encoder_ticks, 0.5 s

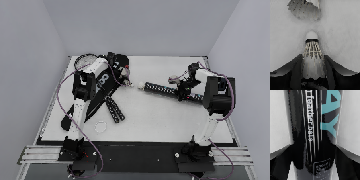R joints -7 112 75 -48 -25 -77, 366 -297 29, 11 42 -90, 97 -26 0, 68. L joints -15 145 125 -63 52 94, 468 68 42, -13 -78 -62, -94 30 -18, 42. Camera -163 -7 854, 57 1 -82, 1 -100 -1
1968,3326,2905,1499,1758,1173,68,1877,3702,3467,1330,2644,3115,42

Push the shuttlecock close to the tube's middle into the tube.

1967,3330,2906,1501,1745,1166,40,1873,3695,3475,1339,2660,3112,40
